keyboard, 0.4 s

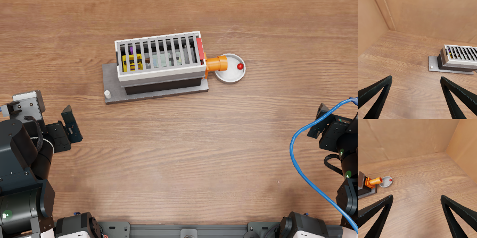R 350 630 217, 22 56 80, 97 -1 -26, 93. L -269 640 217, -16 57 81, 98 -2 21, 93. Camera 895, 1 95 31, 100 -1 0

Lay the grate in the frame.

-
